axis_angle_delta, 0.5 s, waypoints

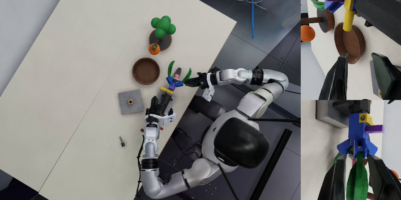R 215 -116 91, 67 58 -47, 51 10 85, 26. L 293 28 106, 34 -67 -66, -34 56 -75, 26. Camera 293 65 1083, 2 -3 -100, -83 -56 0

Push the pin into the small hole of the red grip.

right position: -0.3 -0.2 1.1; rotation: 0.76 -0.58 0.30 1.7; gripper: 2.6
left position: 1.6 8.9 0.4; rotation: -0.47 0.46 0.75 36.2; gripper: 2.7
